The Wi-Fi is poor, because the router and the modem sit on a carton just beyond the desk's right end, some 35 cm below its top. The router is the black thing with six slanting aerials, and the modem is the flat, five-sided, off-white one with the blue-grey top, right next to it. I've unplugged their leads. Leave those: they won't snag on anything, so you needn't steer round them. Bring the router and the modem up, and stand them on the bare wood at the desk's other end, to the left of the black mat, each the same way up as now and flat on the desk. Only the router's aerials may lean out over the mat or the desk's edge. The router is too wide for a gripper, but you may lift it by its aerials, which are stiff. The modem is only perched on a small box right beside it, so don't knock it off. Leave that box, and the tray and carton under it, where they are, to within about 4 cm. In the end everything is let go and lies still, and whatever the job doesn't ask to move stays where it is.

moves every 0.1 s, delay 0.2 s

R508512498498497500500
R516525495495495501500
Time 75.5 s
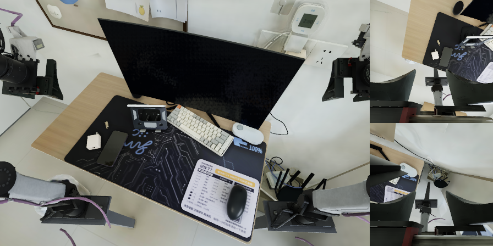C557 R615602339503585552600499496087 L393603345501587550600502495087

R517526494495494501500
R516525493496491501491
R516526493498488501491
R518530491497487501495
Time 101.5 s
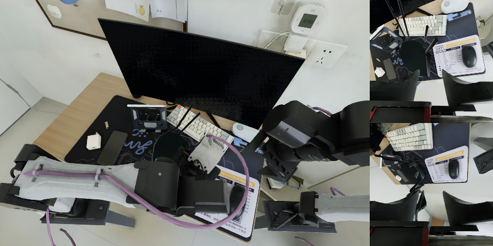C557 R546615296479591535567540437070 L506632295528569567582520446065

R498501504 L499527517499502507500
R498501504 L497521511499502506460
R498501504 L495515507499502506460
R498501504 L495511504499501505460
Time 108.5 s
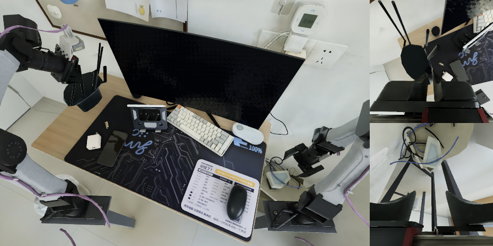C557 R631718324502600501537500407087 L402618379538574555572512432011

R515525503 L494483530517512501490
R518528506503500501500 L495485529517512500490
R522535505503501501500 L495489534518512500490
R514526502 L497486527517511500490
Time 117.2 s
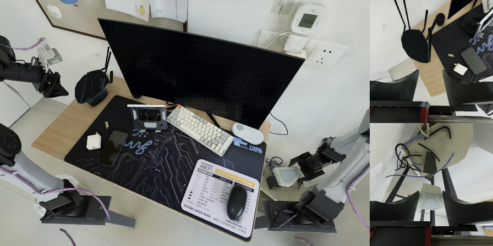C557 R639729321499600501535501406067 L383622375544571555564518425068

R501478505502500497490 L502498501
R500479504502500498490
R500480504502500498490
R500480504502500497490
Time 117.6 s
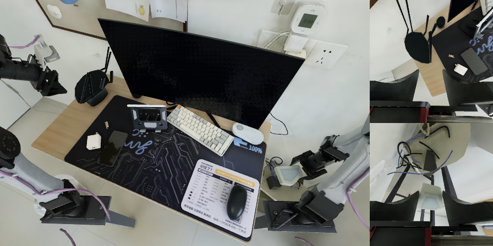C557 R639725321499600501536501407067 L384620375544570556563520425068

R500480504502500497490
R500483504502500498490
R501486504502501498490
R501488504502501498490
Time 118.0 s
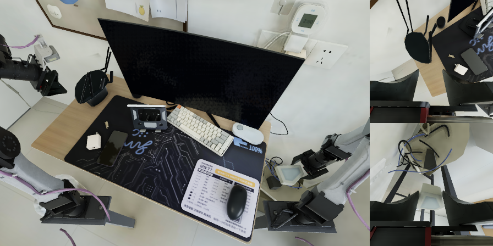C557 R639722321499600501536501407067 L383620375544570556563520425068

R501488504502501498490
R501488504502501498490
R501489504502501498490
R502491504502500498490
R501495503
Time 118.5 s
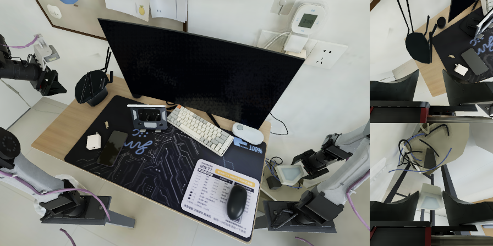C557 R639720321500600502535502406067 L383620375544570557563521425068

R500497501
R500497501
R500497501
R500497501
R500497501
R500497501
R500497501
R500497501
R500498501
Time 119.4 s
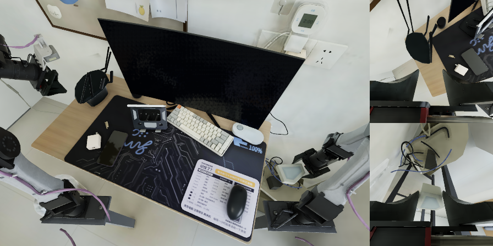C557 R639719322500600503535502406067 L383620375544570557563521425068

hold
hold
hold
hold
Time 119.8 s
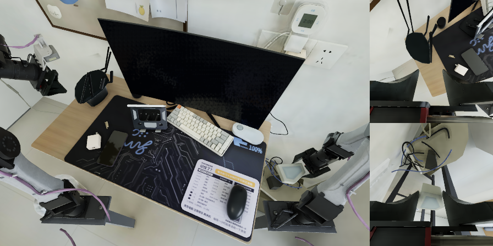C557 R639718322500600502536502407067 L383620375544570557563521425068

hold
R498485500
R496470499
R497461501501499499490
R497460504502498498490
R494461501501497499490
R490461498500496501490
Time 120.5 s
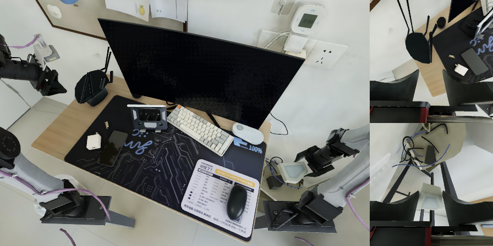C557 R637707321500600502537502407067 L383620375544570557563521425068

R494472499
R494472501501497500490
R491469500501496500490
R489462500501495500490
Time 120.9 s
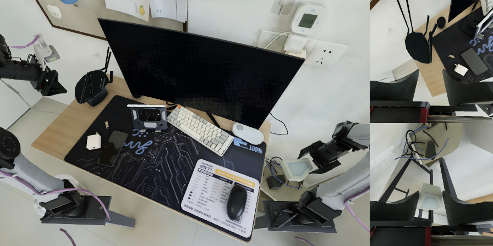C557 R634695319499600500540501408067 L383620375544570556563520425068

R495470505503496499490
R495471506503496499490
R493467506502496499490
R491460506503495499490
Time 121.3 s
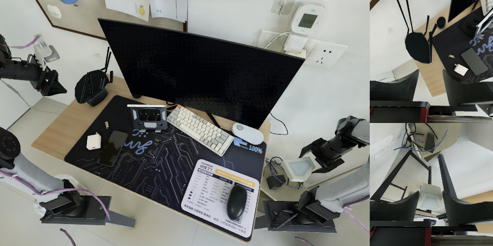C557 R629685316498600499544500410067 L383620375544570556563520425068

R497467511505496498490
R494469511505497498490
R488468507503496499490
R483463504503496499490
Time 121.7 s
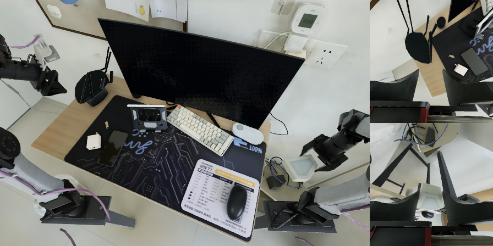C557 R624674315498600498549500413067 L383620375544570556563520425068

R490470509505498498490
R486474509505498498490
R478476505504497499490
R470474502503497500490
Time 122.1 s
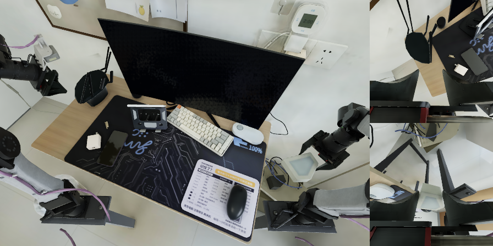C557 R617665313498600499554500416067 L383620375544570556563520425068

R479479506504499499490
R476484506504500500490
R471488505504499500490
R463488501503498500490
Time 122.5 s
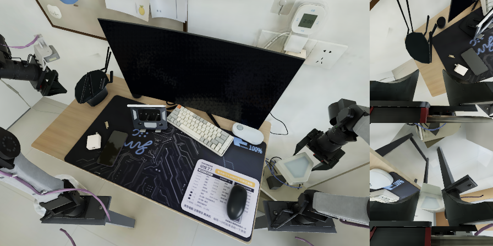C557 R608659310499600499559500420067 L383620375544570556563520425068

R471491501
R470495499501502500490
R466498498500502500490
R459499495500500500490
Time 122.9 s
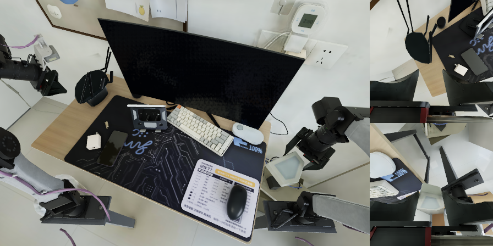C557 R597656309500600503565502424067 L383620375544570556563520425068

R469501496
R469501496498503501490
R465500496498503500490
R458500496498501500490
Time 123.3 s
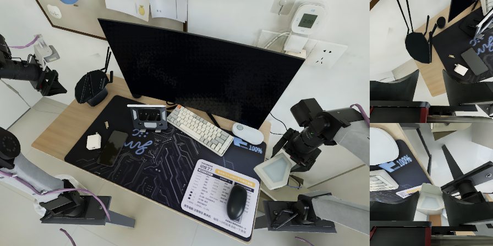C557 R583655307500600505570503428067 L383620375544570556563520425068

R467500499498503500490
R465498504499503500490
R460496506500502501490
R452494507500500501490
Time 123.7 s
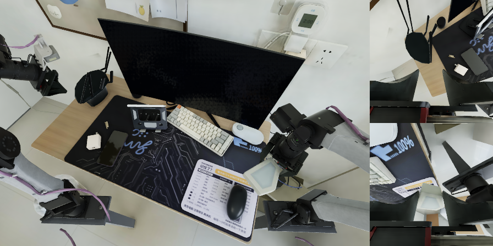C557 R573656303501600502573500432067 L383620375544570556563520425068

R461495509
R459496511501502501490 L497495496500500500518
R455496511501501502490 L495490491500500500518
R448497511501499502490 L492485488500500500511
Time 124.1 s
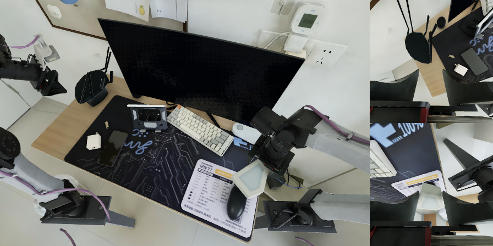C557 R561655302502600501576499434067 L384621374544570555564519425081

R458497511 L492482493503501501500
R458499512500501502490 L498482493503501504500
R455500514500500502490 L509488488500500505500
R448502515500498502490 L515491484497499506500
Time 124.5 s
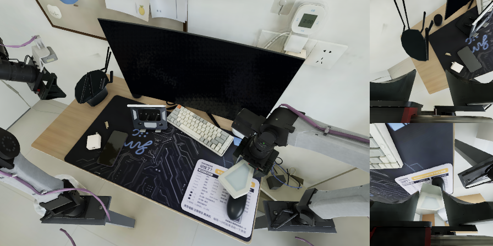C557 R550655303503600501578499437067 L383619370544572553564516425086

R457502513 L515495485496499505500
R457502513500499502490 L516504485493498504500
R454503514500499502490 L517512485491497504500
R448505515500498502490 L521515484489496504500
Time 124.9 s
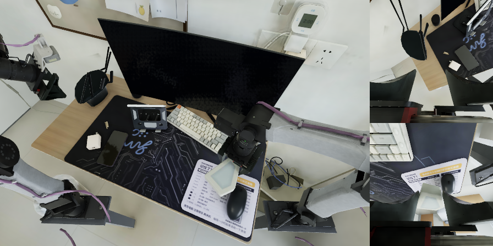C557 R539656305502600501580499439067 L388616366541575552562519424086

R459506512 L515511487492496503500
R459506512500498502490 L514509488493496504500
R455506513500498502490 L515511487492496504500
R449508514500497502490 L520512486491496505500
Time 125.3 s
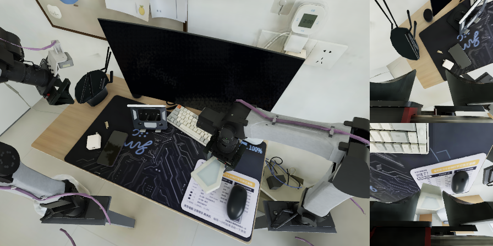C557 R527658308502600502582499442067 L395621362537581545563514423086

R459508511 L513509489493496504500
R461509510500498501490 L512510488493495505500
R457509510500498501490 L513511486493495505500
R449512512500497502490 L518512484492496505500
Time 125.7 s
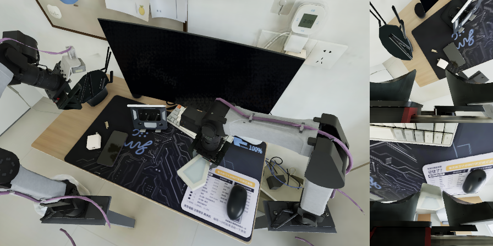C557 R515659311502600502584500445067 L402624358534586539563511423086

R459512510 L513509488494496504500
R462516509500498501490 L512509487494495505500
R460518509 L514511484493495505500
R453522510501497502490 L518512481492496506500
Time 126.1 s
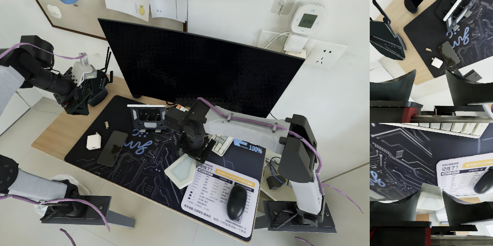C557 R503662313501600502586500449067 L408627353530589533563508423086

R464531507 L520514477491495507500
R477537505 L522517473490495508500
R487531505 L515514478491494506500
R491529505 L514514478492494507500
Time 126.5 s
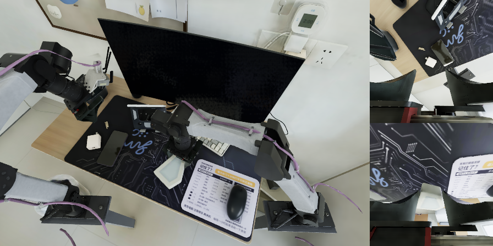C557 R493668315500600503587501451067 L417632346525594526562505422086

R496531502 L516515476492494508500
R498531501 L515513478493495507500
R501531500498500497490 L515514478493494507500
R500529500498500497490 L516515476492493508500
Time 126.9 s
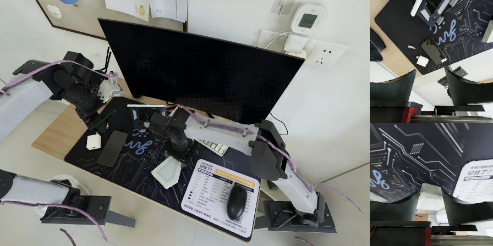C557 R491673316498600504587504451067 L425636338519597518563502422086

R499525501 L514514479493495507500
R499522501498500498521 L514515479493494507500
R499519501499500498521 L516519477492494508500
R499518501499500498518 L514517480493495508500
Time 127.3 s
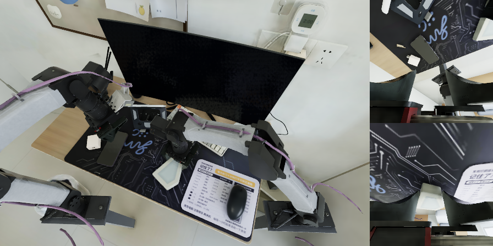C557 R491676316499600504587503451077 L432640330513598511564500424086

R502503500 L515519480493494508500
R506488500 L515521478492494509500
R504484501 L513519480493495509500
R505474503501500503500 L511517484494495508500
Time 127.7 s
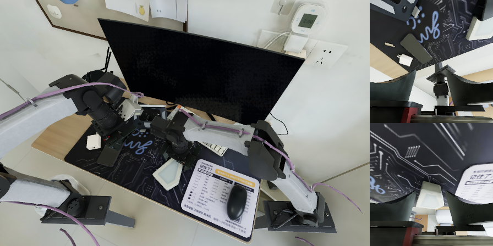C557 R493675314503600502587498451087 L438645322508600505565498424086

R512465502502501504500 L509515487495495507500
R520461501501501504500 L508515486495496507500
R529468498 L512512492496496506500
R535478498 L516509497498496505500
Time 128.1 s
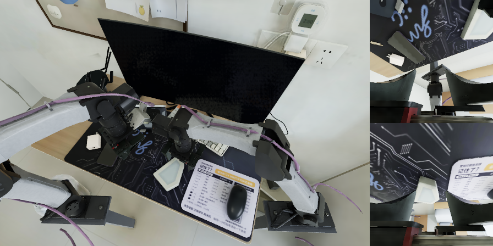C557 R498664312500600503587502451087 L443648317504600500567497426086

R538486498 L519506502499496504500
R537488499 L527502507501495503500
R537488498 L534499510502495501500
R538489498 L537499510502495501500
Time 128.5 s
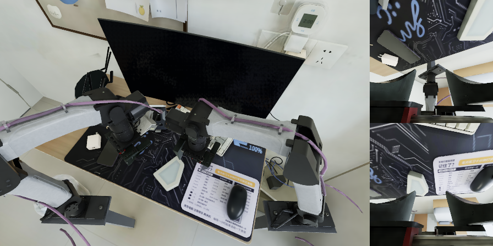C557 R511657309501600503587500450087 L449651315501600497569497427086

R538490498 L540501509501494501500
R538491498 L543503508501494502500
R538493497 L544504507501494502500
R538494497 L544506507501493502500
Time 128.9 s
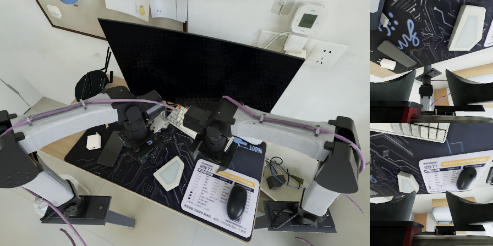C557 R523652307500600503587501450087 L460651317502600498571497429086

R538494496 L544507507501493502500
R538495496 L543508507501492502500
R540495495 L543512506501492502500
R541496495 L542515505501492502500
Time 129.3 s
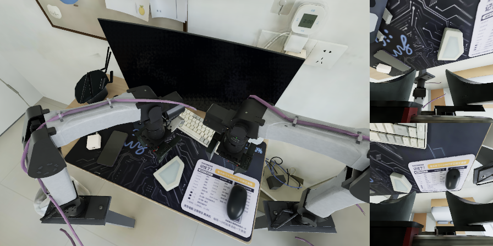C557 R536648304499600504586503450087 L474653318501600498574498433086

R538496495 L539516505501492502500
R525499498 L528513504501493502500
R520501499499497499500 L521515504501494502500
R519502499498498498500 L517515504501494502500
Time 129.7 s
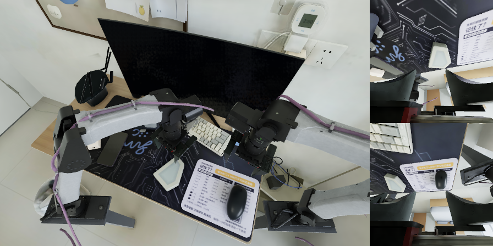C557 R549645301498600505586504450087 L487657318501600498578498437086

R520502499 L516517504501495502500
R517501499 L515517503501495502500
R514502500 L514515504502496501500
R511503500 L513513505502497501500
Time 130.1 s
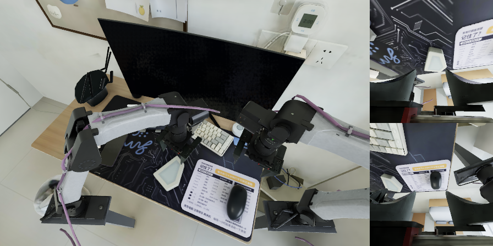C557 R554644300498600505587504450087 L490661317500600497581498441086

R510503501 L512512505502497501500
R510503501 L512512505502497501500
R510503501 L512512505502497501500
R509503501 L511512505502498501500
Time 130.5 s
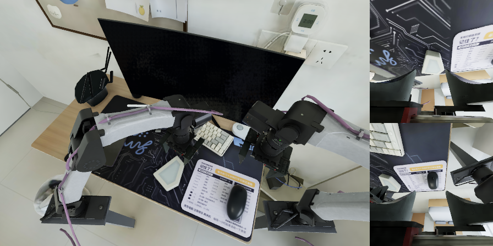C557 R558643299498600505587504450087 L492663317500600497582498443086

R506503501 L509510506
R503504502 L507508505
R502505502 L506507506
R501505502 L506506506
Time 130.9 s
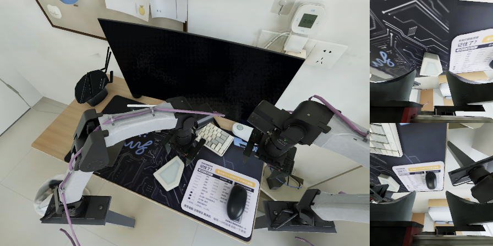C557 R560643299498600505587504451087 L494664317500600497583498445086

R501505502 L506506506
R501504503 L506507505
R501504503 L505507505
R501504503 L504507505
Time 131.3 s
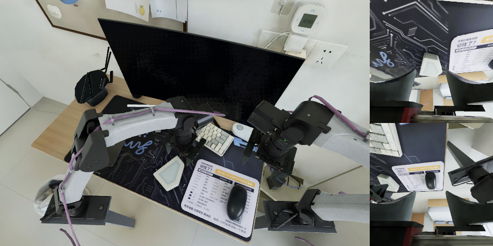C557 R560643299498600505587504451087 L494664317501600497583498445086

R501504503 L504507505
R501504503 L504508505
R500504502 L504507505
R500504501 L504507505
R500504500 L504507505
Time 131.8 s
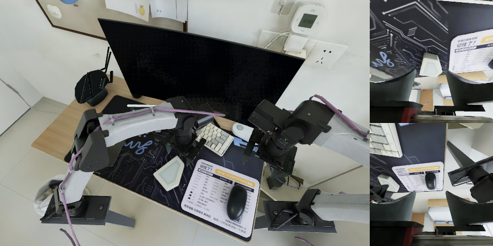C557 R560643299499600504587503451087 L494664317501600497583498445086

R500503500 L504507505
R500503500 L504507505
R499503501 L504507505
R499503501 L504507505
R500503501 L503506504
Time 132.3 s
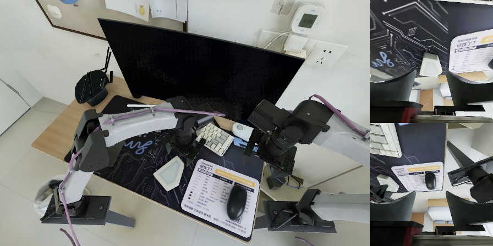C557 R560643299499600504587503451087 L495664318501600498583498445086

R500503500 L502504503
R500503500 L501501502
R499503500
R499503501
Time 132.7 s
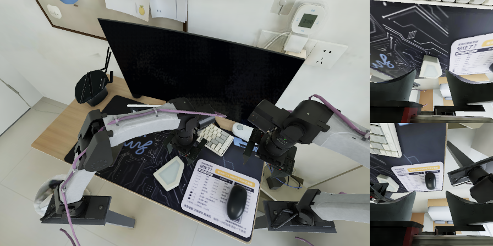C557 R560643299499600504587503451087 L495666318499600499583500445086

R500503500
R500503500
R499503500
R499503501
R499503500
R500503500
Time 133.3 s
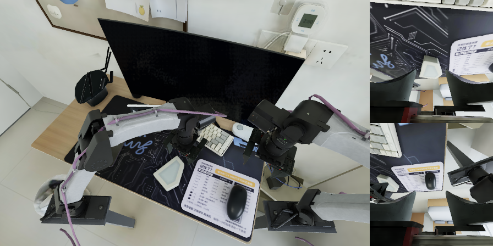C557 R560643299499600504587503451087 L495666318499600499583500445086

R500503500
R500503500
R499503500 L497508499
R499503501 L495517499
R500503500 L490527495
R500502500 L484532491498500503500
L483524488498500503500
L484514485
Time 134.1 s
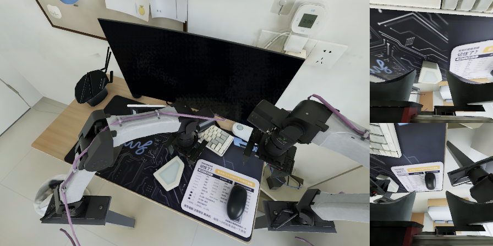C557 R560644299499600504587503451087 L495675318500600499583500445086

R499502501 L486505485
R499502501 L487498485
L488498487
L489498491
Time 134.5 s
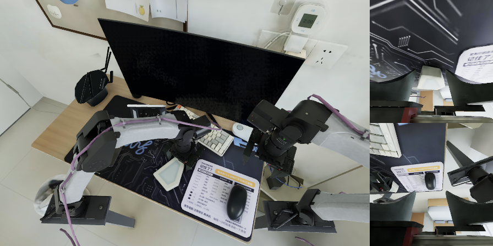C557 R560644299499600503587502451087 L493679315500600499584500445086

L491498494500500501460
L491498495500500501460
L491498496500500501460
L491498496500500501460
